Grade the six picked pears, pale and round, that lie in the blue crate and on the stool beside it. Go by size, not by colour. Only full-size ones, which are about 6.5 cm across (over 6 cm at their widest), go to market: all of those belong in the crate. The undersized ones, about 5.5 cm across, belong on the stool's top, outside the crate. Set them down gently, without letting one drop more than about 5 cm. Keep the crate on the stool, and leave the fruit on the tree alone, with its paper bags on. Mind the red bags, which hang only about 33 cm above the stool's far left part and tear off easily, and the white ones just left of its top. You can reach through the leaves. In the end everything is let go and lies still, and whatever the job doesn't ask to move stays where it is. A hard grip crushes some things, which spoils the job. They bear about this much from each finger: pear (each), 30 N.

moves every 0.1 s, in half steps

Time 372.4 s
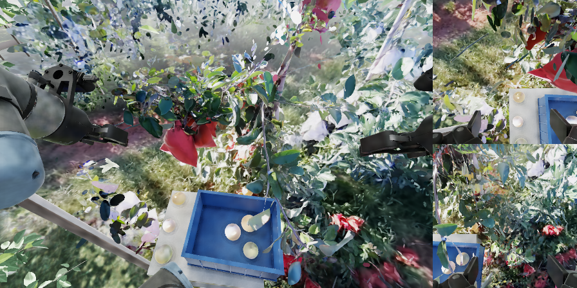C547 R583580313504587549600500490088 L429582331503588548599502490088

L502532490493500501490
L505564479486500500490
L506610463476500501490
L508644451467500501490
L509668444463500502500
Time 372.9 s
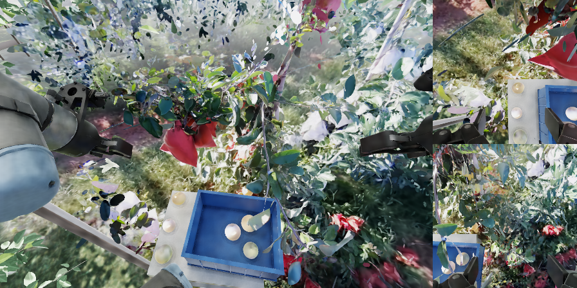C547 R583580313504587549600500490088 L430594327503591540599501489078

L511682437459500504500
L512688435456500504500
L512692435456500504500
L512694435456500504500
L512694435456500504500
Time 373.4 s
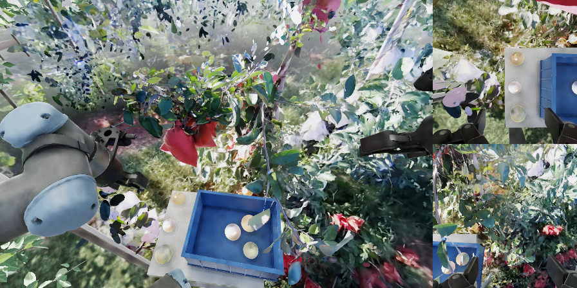C547 R583580313504587549600500490088 L431622318502598519599500489078

L514694437456500504500
L514694437456500504500
L518694438456500504500
L519696439455500505500
L522696442455500505500
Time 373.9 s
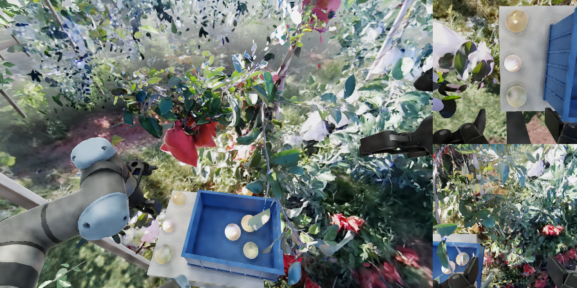C547 R583580313504587549600500490088 L434651309500600496599499489078

L523696444455500505500
L521688447460500505500
L521682449463500505500
L515654455473500504500
L510628462482500504500
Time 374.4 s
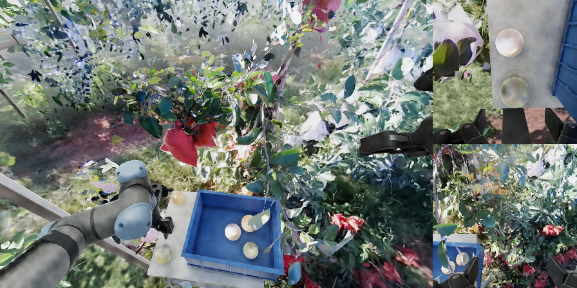C547 R583580313504587549600500490088 L437679301498597476599500489078

L505588473489500503500
L503554483
L502530490
L501514496
L501506499
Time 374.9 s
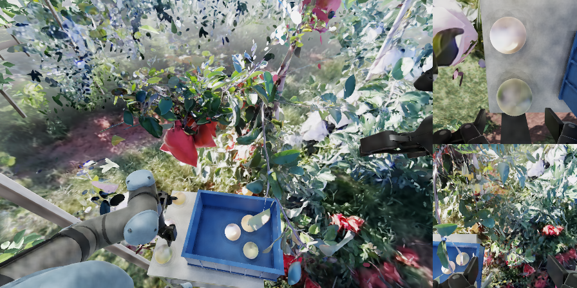C547 R583580313504587549600500490088 L437688299497596472599500489078

hold
hold
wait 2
L503530489500514500500
L506560477501526499500
L505588470501528499500
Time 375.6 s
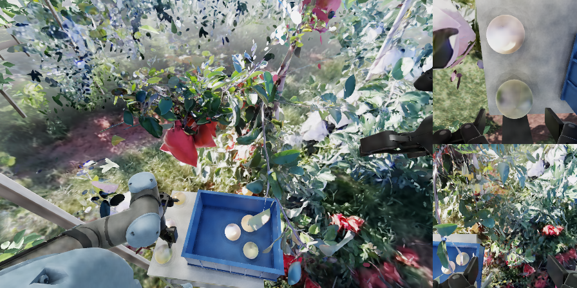C547 R583580313504587549600500490088 L438691298496596473599500485078

L501606466500524500500
L499596470500516500500
L498582475500510500500
L499556482
L497534489
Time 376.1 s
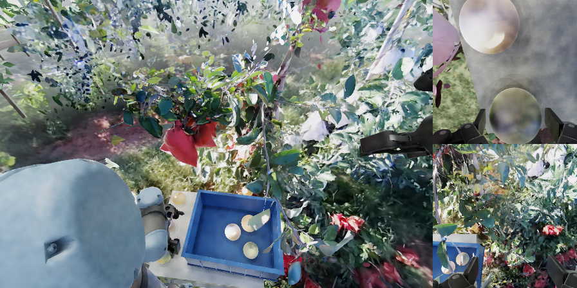C547 R583580313504587549600500490088 L438704294494596473597500477078

L499518493
L499508496
L499504499
hold
hold
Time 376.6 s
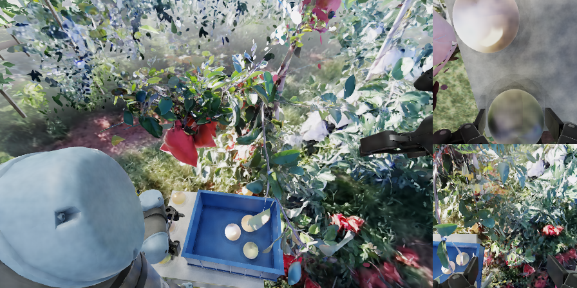C547 R583580313504587549600500490088 L438706293494596473597500476078

hold
hold
L500500500500500500487
L500498500500500500487
L500498500500500500487
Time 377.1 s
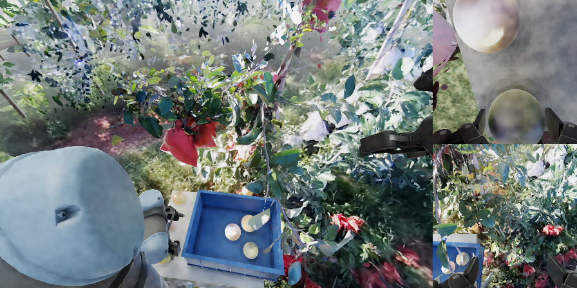C547 R583580313504587549600500490088 L437706293494596473597500476072

hold
L500488500
L501480501
L501464501
L500450503
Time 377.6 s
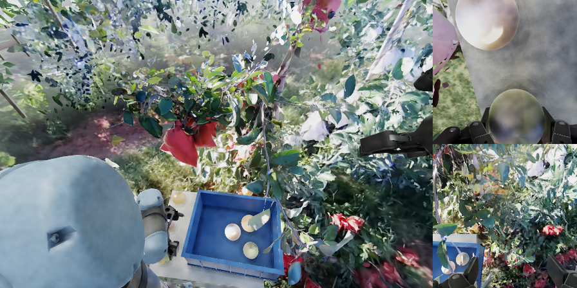C547 R583580313504587549600500490088 L437704293494596473597500476065

L500444503
L500442503
L500456503
L501470501
L501484501
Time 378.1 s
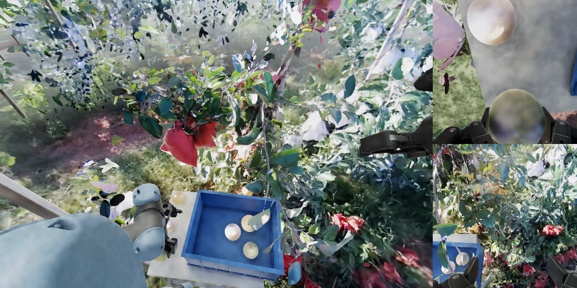C547 R583580313504587549600500490088 L437697293494596473597500476065

L501492501
hold
hold
hold
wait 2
L500474500500504500500
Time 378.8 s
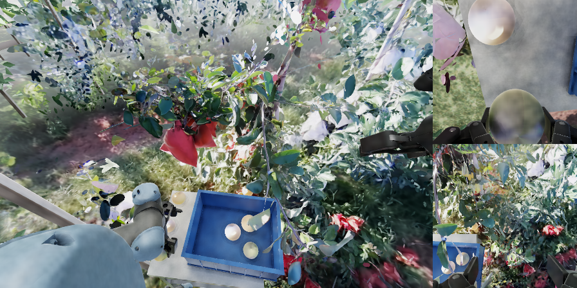C547 R583580313504587549600500490088 L438696293494596473597500476065

L500448500501506499500
L511404497503520497500
L523370498507530496500
L550350494510542496500
L572340491513552496500
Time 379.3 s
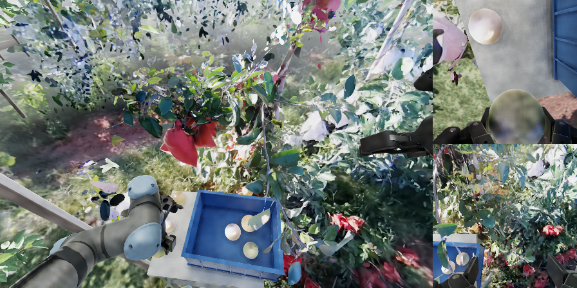C547 R583580313504587549600500490088 L440681293492597477594499465065

L605352493513560496500
L630368494513564496500
L654406504513566496500
L671438513510568496500
L674486530510566496500
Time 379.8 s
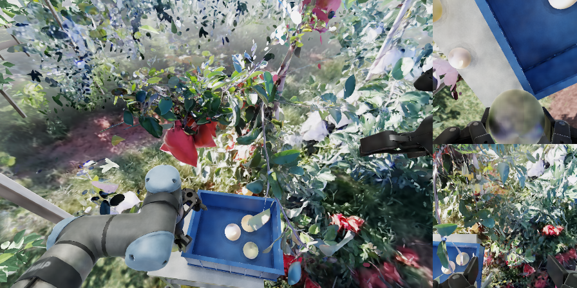C547 R583580313504587549600500490088 L457664294488598486580501440065

L673524544507566496500
L652572559504562496500
L630606568501558496500
L595638572500552497500
L563660573499548496500
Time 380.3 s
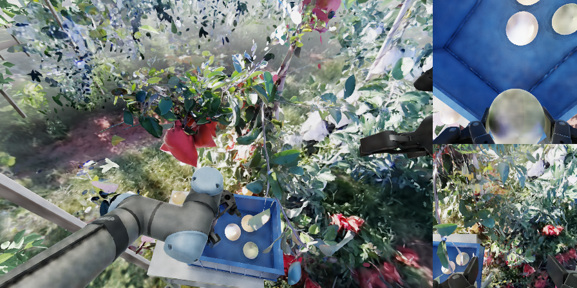C547 R583580313504587549600500490088 L481674303487599493554501416065

L533668563499538496500
L511668551497530497500
L499648534499520499500
L495626521499512499500
L494596511500506500500
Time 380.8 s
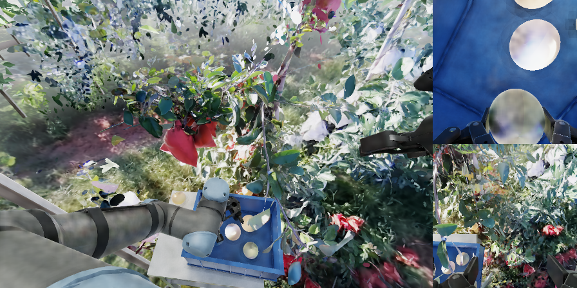C547 R583580313504587549600500490088 L484697310487599494541500409065

L496574504
L496548499
L496530499
L497516497
L497510497
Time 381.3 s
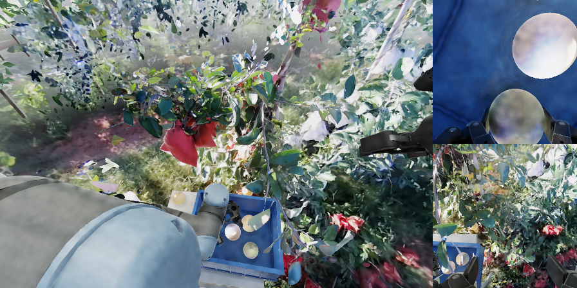C547 R583580313504587549600500490088 L484704311487599495540500409065

L497506497
L497504497
L497502497
hold
hold
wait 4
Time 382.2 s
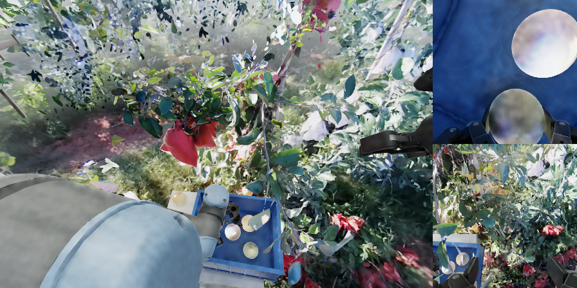C547 R583580313504587549600500490088 L484704311487599494540500409065

L500500500500500500514
L501500501500500500514
L503478503500500500514
L507456504500500500514
L525424503500486500500
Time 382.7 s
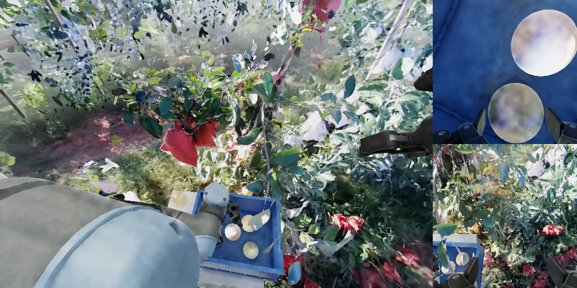C547 R583580313504587549600500490088 L484702310487599494541500409079

L544400499500472500500
L562404492500450500500
L574416487500432500500
L578434480500418500500
L581448477501410501500
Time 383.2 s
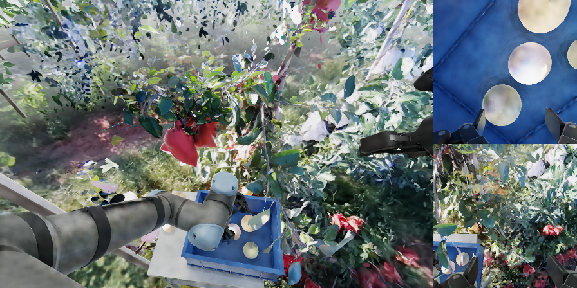C547 R583580313504587549600500490088 L492690309489599490563500423079

L580460476501406501500
L580466476501404501500
L578470474501402499500
L578472474501402499500
L577476473501402499500
